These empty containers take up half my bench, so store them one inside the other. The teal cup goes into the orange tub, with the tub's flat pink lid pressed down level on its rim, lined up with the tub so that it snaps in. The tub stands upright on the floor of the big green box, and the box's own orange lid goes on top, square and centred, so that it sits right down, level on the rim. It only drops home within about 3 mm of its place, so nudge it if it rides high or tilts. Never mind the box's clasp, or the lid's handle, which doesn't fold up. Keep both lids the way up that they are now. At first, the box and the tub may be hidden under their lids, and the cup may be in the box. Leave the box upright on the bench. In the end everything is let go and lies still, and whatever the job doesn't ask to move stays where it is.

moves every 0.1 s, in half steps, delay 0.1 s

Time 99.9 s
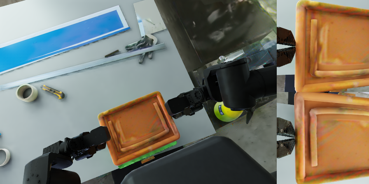C574 R540692280470595489464500593003e629588284 L469691252531594513538501408002e414621173

R489504477 L511508485
R486502478 L511506487
R486502478 L510506489
R486502480 L510504489
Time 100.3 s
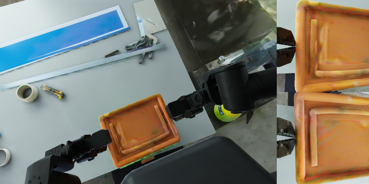C574 R541694278470595489464500593003e629589284 L470692250531594514538501407002e415621171

R486500480 L510504489
R487500481 L511504491
R487500481 L511504491
R486500480 L510504491
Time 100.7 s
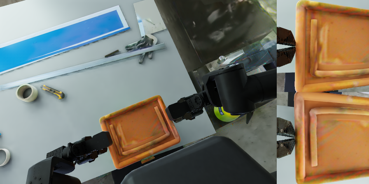C574 R541695276470595489464500593003e629590284 L470694249531594514538501407002e415620169

R486500480 L510504489
R486500480 L510504491
R486500480 L510504491
R485500482 L510506491
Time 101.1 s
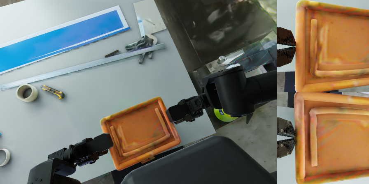C574 R542696275470595489464500593003e629590284 L470695247531594514538501407002e415620168

R486500480 L510506491
R485498482 L510504491
R484496486 L508500494
R483494488 L508498496
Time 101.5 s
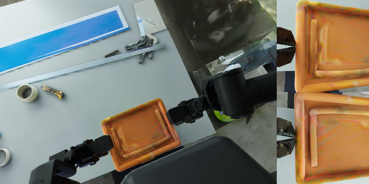C574 R542697274470595489464500593003e629591284 L471696246531594513538501407002e416620167

R485494489 L510496497
R485494489 L510496497
R484492490 L510496497
R484492490 L510496497
R484492490 L510496497
R484492490 L510496497
R484492490 L510496497
R484492490 L509496499
R484492490 L510496497
R484492490 L510498497
R484492490 L510498497
R484502490 L510508497503500499500
R484512490503498503500 L508520496
R485510489 L511516493
R486506485 L510510497
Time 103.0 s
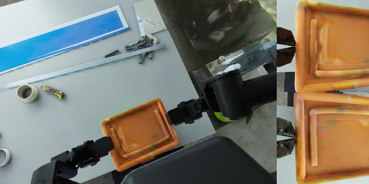C574 R541700274470595491463498593003e628592284 L470699246530594515539502408002e416620166

R487506489 L511508499503502497500
R486506491 L511510498
R484504490498496506500 L510508495
R484500490498496506500 L510504497
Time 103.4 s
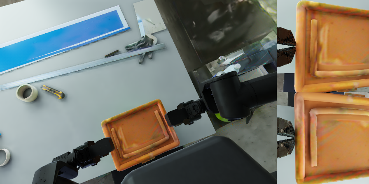C574 R542702274470595491463498593003e628593285 L470702246530594516538503408002e417620165

R487496489 L511500498
R491494490 L508498496
R494494492 L502498494
R498494495 L498498493
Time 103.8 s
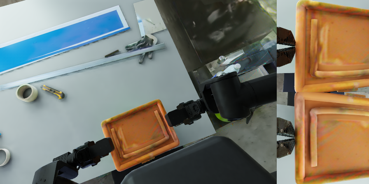C574 R542702274470595490462498593003e628593284 L470702246531594516538503408002e417620164

R501494496 L494498492
R504496499 L492500493
R508498501 L487500495
R511490504500502500506 L484490497499500502509
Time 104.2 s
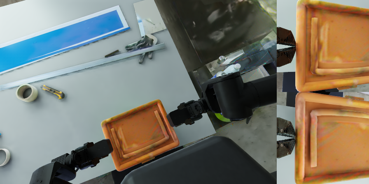C574 R542701273468594489461498592003e630592283 L470701244532593516538503407002e416618163

R513480506501502498506 L482480498499500502509
R510480508501500498505 L485480499499500502506
R508478509500500500540 L488480504499500502540
R509474510502502501540 L491476508498500499540
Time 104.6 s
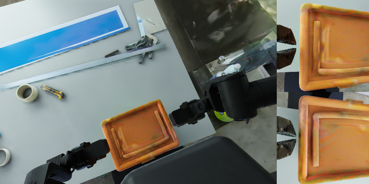C574 R544698273469594488461499592016e632590281 L468697244532593515538502407018e414616163

R509472510502502501534 L489474513499500502533
R508472509500500500517 L487474514501498503516
R509472511502500501507 L489472513502500501506
R505478510 L489482509
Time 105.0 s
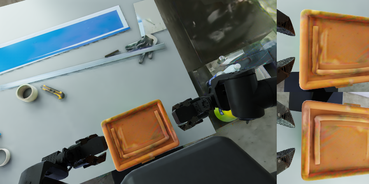C574 R546692274469594488461499592050e635587279 L467692247533593516538502407051e413615165

R508480509502502501540 L491482508499500502540
R508476507500502500540 L490476509499500502540
R509472510500502500534 L491472514499500502534
R508470509502502501517 L489474513499500502516e499504510
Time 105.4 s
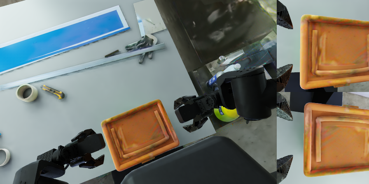C574 R547688274469594488462499592088e638584276 L466688249532594515538502407089e412615166

R507470511502502501506 L491474514502500501505e500504506
R506480508 L492482510
R504492508 L494492504
R501498504 L496498501
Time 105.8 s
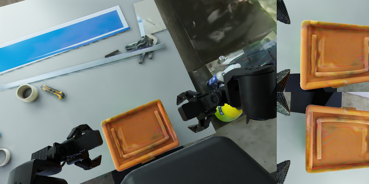C574 R548684275469594489462499593094e640583274 L465684251532593516538503407095e412615167

L496500499
hold
hold
hold
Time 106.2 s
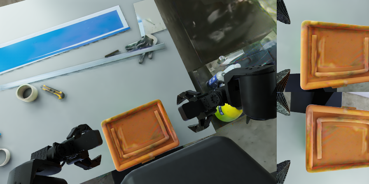C574 R548684275468594489462499593094e640583274 L465684251532593516538503407095e412615167

hold
hold
hold
hold
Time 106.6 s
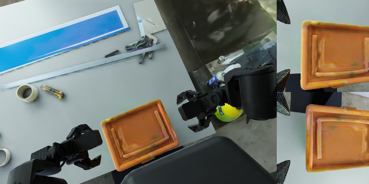C574 R548684276468594489462498593094e640583274 L465684250532593516538502407095e412615167

hold
hold
hold
hold
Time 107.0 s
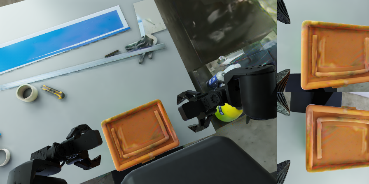C574 R548684276468594489462498593094e640583274 L465684250532593516538502407095e412615167

done
